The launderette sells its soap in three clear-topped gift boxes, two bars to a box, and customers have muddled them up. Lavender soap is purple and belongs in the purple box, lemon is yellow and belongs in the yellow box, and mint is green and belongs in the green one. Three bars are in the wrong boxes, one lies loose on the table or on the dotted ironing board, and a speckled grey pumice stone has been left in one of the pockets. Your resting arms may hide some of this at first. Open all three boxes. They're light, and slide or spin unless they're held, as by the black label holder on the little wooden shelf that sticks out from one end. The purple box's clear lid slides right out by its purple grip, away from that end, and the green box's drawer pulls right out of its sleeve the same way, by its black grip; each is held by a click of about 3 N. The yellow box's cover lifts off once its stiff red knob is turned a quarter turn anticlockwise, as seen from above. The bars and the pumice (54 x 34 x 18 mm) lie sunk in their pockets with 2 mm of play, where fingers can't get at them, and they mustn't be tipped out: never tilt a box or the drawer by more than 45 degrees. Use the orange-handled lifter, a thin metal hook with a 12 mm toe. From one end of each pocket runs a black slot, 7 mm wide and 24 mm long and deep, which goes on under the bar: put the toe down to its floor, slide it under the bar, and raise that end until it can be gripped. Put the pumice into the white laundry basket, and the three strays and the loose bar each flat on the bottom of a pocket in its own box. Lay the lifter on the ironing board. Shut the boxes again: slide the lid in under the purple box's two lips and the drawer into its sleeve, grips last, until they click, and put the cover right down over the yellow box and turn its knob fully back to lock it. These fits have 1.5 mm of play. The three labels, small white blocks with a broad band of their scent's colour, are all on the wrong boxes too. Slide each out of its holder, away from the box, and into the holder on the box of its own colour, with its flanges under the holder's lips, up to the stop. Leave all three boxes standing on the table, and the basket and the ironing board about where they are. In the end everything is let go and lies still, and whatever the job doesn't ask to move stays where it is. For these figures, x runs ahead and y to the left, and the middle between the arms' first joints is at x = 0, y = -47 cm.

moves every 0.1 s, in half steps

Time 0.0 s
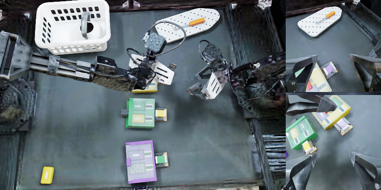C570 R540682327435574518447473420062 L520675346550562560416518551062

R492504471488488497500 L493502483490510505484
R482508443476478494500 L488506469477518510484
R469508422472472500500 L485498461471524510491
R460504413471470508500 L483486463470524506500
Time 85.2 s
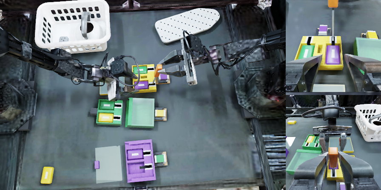C570 R511669335406534494506500400016 L496699334583556506493501600043

L496504500
L496504500
L496504500
L496504500
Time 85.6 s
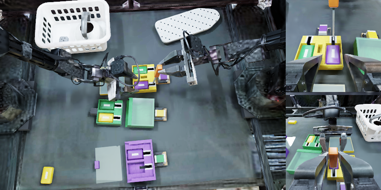C570 R511669335406534494506500400016 L496699334583556506493501600043

L496502500
L496502500
L496504500
hold
R500506500
R500512500500500498490 L496502500
R500512500500500496490
R500512500
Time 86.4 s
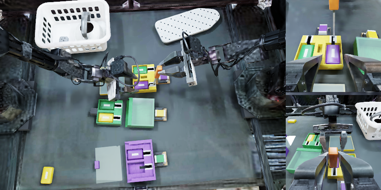C570 R511671335407535494506499400016 L496699334583556506493501600043

R500516500500500496490
R500518500498500494490
R500514498
R498514498
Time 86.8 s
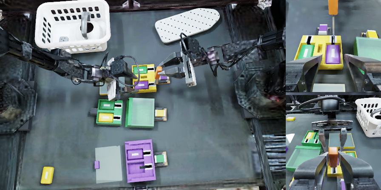C570 R512673335407538494506498400016 L496699334583556506493501600043

R498514498
R498510498
R496508498
R496510496
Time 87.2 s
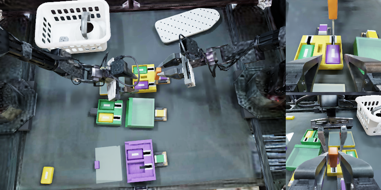C570 R511675336408538494505497400016 L496699334583556506493501600043

R494512496
R494510496504500500490
R492510495
R494510494
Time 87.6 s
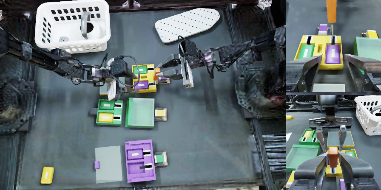C570 R510677336407537495504498400016 L496699334583556506493501600043

R500500500500500500490
R500500500
hold
hold
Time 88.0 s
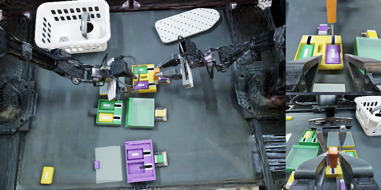C570 R510677336407537495504498400016 L496699334583556506493501600043

R498498498
R496496498502500500490
R494492496
R494490494504498500490
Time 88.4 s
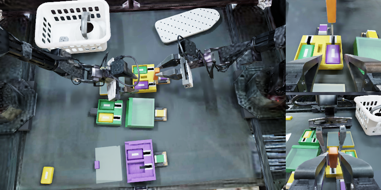C570 R510677336407538496504498400016 L496699334583556506493501600043

R490490493
R490488493
R484490493
R482490493
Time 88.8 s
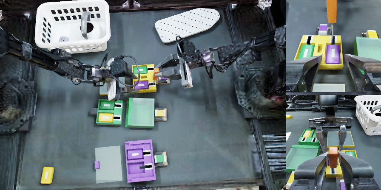C570 R509677336408539496504499400016 L495699334583556506493501600043

R478490494
R478494494
R482492495
R488492495
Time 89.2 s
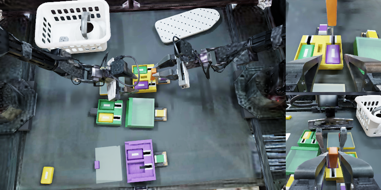C570 R507677336408539496504499400016 L495699334583556506493501600043

R490486493
R492480493
R494474496
R494470496502496504490
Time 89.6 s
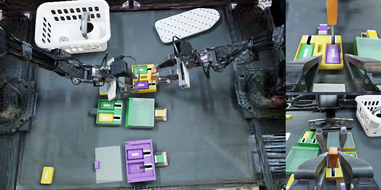C570 R507676335408540496504499400016 L495699334583556506493501600043

R494468496501498508490
R492466497501498510490
R494466500501500510490
R496466500501500512490
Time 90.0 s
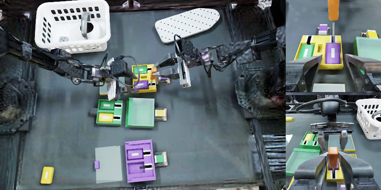C570 R507673335408538495505500400016 L495699334583556506493501600043

R494472498501498510490
R496480498500498506490
R496486500
R496486502
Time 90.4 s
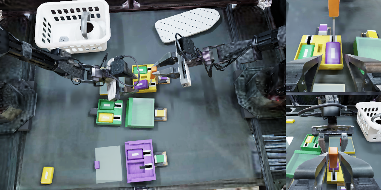C570 R507672335407536494506500400016 L495699334583556506493501600043

R496486500
R496486500
R496488500
R496492500
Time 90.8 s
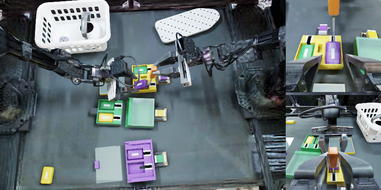C570 R507671335407535494506500400016 L495699334583556506493501600043

R496494500
R498496500
hold
hold
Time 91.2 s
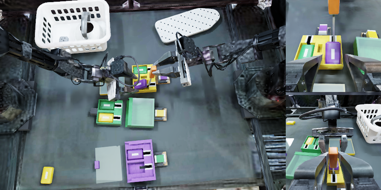C570 R507670335406534494506500400016 L495699334582556506493501600043

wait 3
L500494498
L500488500
L504482500498500496500
L508480501499500492500
L518486501501500480500
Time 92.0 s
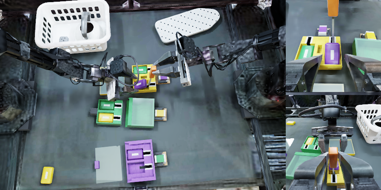C570 R507670335406534494506500400016 L496697334584554505493501600043

L528490502502502470500
L530502502502502466500
L528510504502500466500
L516510507502498478500
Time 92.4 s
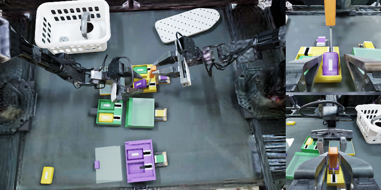C570 R507670335406534494506500400016 L500696333592538504495501600043

L508506507501498490500
L504504506
L502506506
L502506506
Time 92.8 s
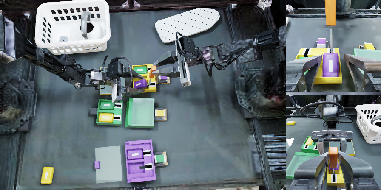C570 R507670335406534494506500400016 L501697333594535505495501600043

L502506506
L502504504
L502500504
hold
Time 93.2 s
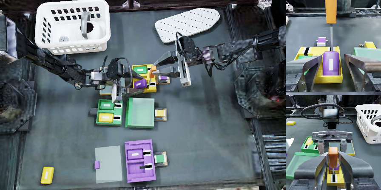C570 R507670335406534494506500400016 L501697334594535505494501600043

hold
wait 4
L502500502500500500460
L502500500500500500460
L500500500500500500467
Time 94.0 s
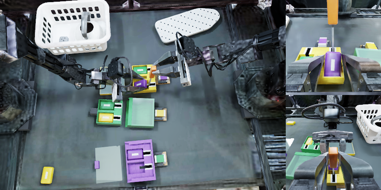C570 R507670335406534494506500400016 L501697334594535505494501600033

L500502500500500500467
L500502498500500500467
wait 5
L500486498
L500472498
R510492501 L500460500
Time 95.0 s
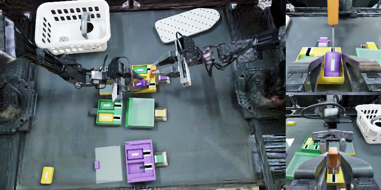C570 R507670335406534494506500400016 L501696334593536506494501600033

R520486499 L500450498
R528484502 L495440492
R534492502 L489434485
R526500502 L488452439
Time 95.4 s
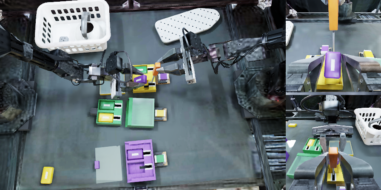C570 R510665335406533494506500400016 L501688334594535507492500600033

R516508499 L491474395502502500490
R508510499 L494490361504504502490
R506512498 L494494355504504502490
R506512498 L492498363502502504490
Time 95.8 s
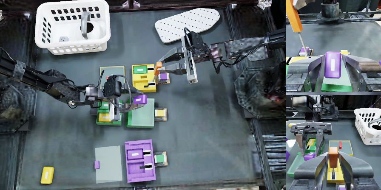C570 R511665335406533494506500400016 L500687312593536507494496600033

R506512498 L491498369
R506508498 L497492367498500502490
R504506500 L501494368498500502490
L499500366496500506490
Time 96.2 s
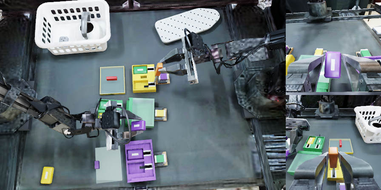C570 R512666335406534494506500400016 L499687292592538507495495600033

L499502366493498508490
L500504364489494509490
L498506363487492511490
L498522392487494509485
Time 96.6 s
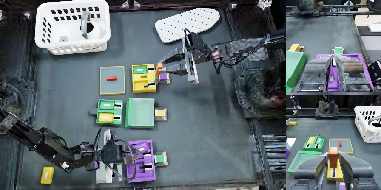C570 R512666335406534494506500400016 L499688267589545508491499600000

L499536426490496505500
L500524466
L500500500500500500500
L500500500500500500500
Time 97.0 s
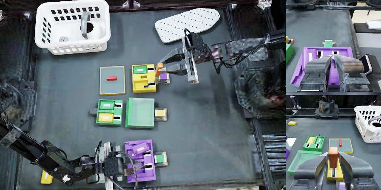C570 R512667335406534494506500400016 L499693261588547509490501599000

hold
hold
L502496498
L502496498
L502494496
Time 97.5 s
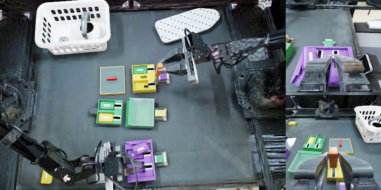C570 R512666335406534494506500400016 L499694261587548509489501599000

L496460502
L489426507
L493424518512486503540
L496446528525472510540
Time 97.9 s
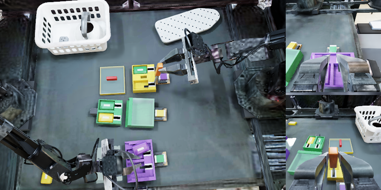C570 R512666335406534494506500400016 L498685265586548517485493599020

L502468530527462520536
L500486526522458530516
L502502528513460541505
L502508526507462547500
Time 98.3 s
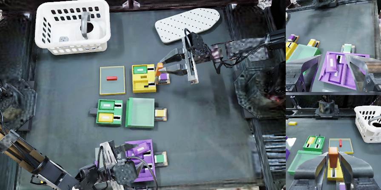C570 R512666335406534494506500400016 L498683270569559543468472590046

L506514528499466546500
L508516529493472544500
L510534523492482526500
L513546519493490510500
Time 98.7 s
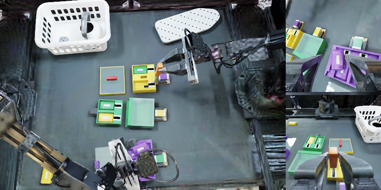C570 R512666335406534494506500400016 L499688275546573551462464585046

L509534509
L508514503
L506500500
hold
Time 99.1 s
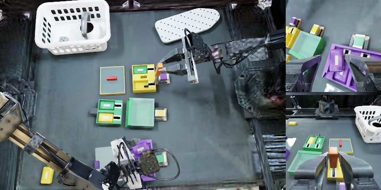C570 R512666335406534494506500400016 L500691275545573551462464585046

L504498500
L504498498
L502496500
L502496502
L502496502
hold
L500496500
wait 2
L504506502500502498500
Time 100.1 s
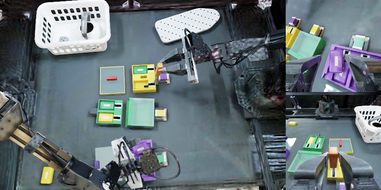C570 R512666335406534494506500400016 L500691275546573550462466586046

L508516503498504498500
L508524507
L505528510
L501534512
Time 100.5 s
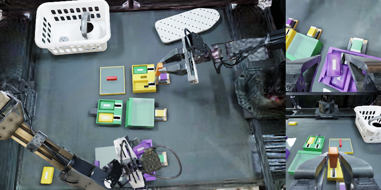C570 R512666335406534494506500400016 L502692275548573548462468587046

L497536512
L495528510
L496520506
L496516506
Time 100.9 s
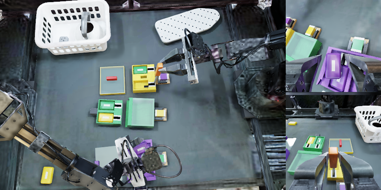C570 R512666335406534494506500400016 L503695276548573548462468587046

L496514504
L496512504
L496512504
L496510504
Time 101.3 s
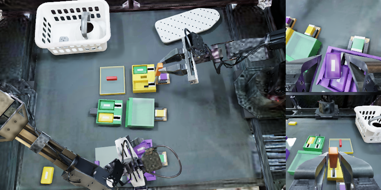C570 R512666335406534494506500400016 L503696276548573548462467587046

L496506504
L496504502
L498504502
L500502500
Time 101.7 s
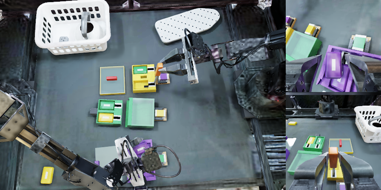C570 R512666335406534494506500400016 L502697277547573549463466586046

hold
hold
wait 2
L500500500500502500460
L500500500500502500460
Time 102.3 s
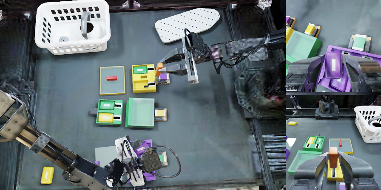C570 R512666335406534494506500400016 L502697277547573549463466587032

L500500500500500500468
L500500500500500500468
L498500500500500500468
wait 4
L500486500
L500472500
